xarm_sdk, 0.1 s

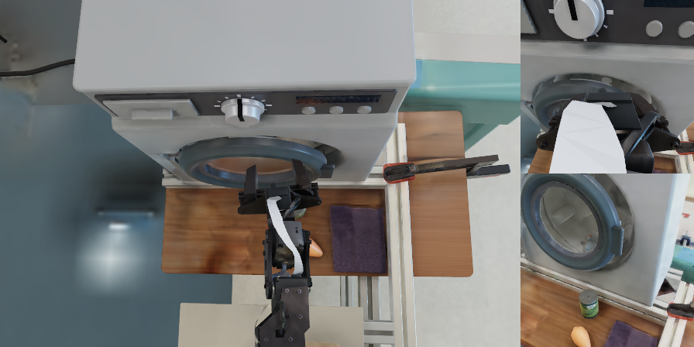R 292 41 348, 86 15 -50, 15 -99 -4, 47. Camera 168 -4 927, 21 11 -97, 4 -99 -10
arm.set_servo_cartesian([292.0, 41.4, 347.8, -175.5, -60.2, 4.6])
arm.set_gripper_position(831)

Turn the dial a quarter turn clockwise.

arm.set_servo_cartesian([284.8, 49.0, 365.7, -172.4, -69.5, 3.8])
arm.set_gripper_position(849)
